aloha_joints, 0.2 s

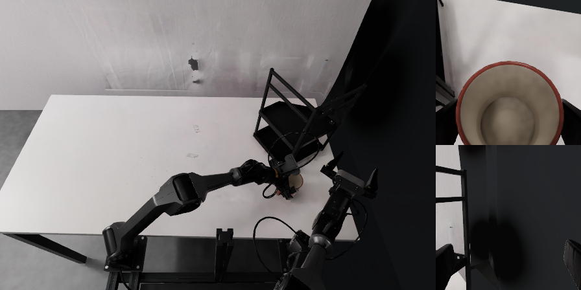R joints -34 41 -8 -2 -40 1, 215 -447 286, 79 -58 19, -60 -80 4, 99. L joints -66 137 -113 -20 23 19, 251 -294 90, 20 -72 -67, -97 -26 -1, 81. Camera -181 -2 951, 57 -1 -82, 1 -100 2
[-1.147, 2.385, -1.964, -0.357, 0.404, 0.333, 0.81, -0.601, 0.723, -0.134, -0.027, -0.695, 0.025, 0.99]

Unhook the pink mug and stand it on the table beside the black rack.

[-1.148, 2.401, -1.950, -0.383, 0.390, 0.364, 0.40, -0.601, 0.723, -0.134, -0.027, -0.695, 0.025, 1.00]
